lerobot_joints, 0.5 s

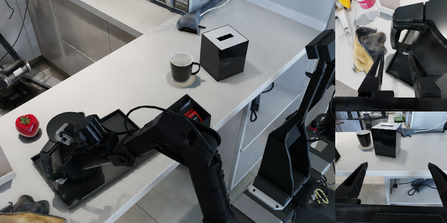R joints 0 4 -3 -2 0 2, 127 -327 176, 100 2 -5, 1 -100 -5, 101. L joints 19 105 -55 -17 8 6, 420 504 156, 71 41 -57, 38 -91 -18, 40. Camera -207 745 972, 49 -51 -71, -72 -70 0
{"right_j1.pos": 0.4, "right_j2.pos": 4.4, "right_j3.pos": -2.8, "right_j4.pos": -1.9, "right_j5.pos": 0.2, "right_j6.pos": 2.3, "right_grip.pos": 100, "left_j1.pos": 18.9, "left_j2.pos": 105.0, "left_j3.pos": -55.3, "left_j4.pos": -17.1, "left_j5.pos": 8.3, "left_j6.pos": 6.1, "left_grip.pos": 39}

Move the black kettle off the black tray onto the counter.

{"right_j1.pos": 0.4, "right_j2.pos": 4.4, "right_j3.pos": -2.8, "right_j4.pos": -1.9, "right_j5.pos": 0.2, "right_j6.pos": 2.3, "right_grip.pos": 100, "left_j1.pos": 22.8, "left_j2.pos": 114.2, "left_j3.pos": -63.0, "left_j4.pos": -19.2, "left_j5.pos": -0.2, "left_j6.pos": 12.3, "left_grip.pos": 40}
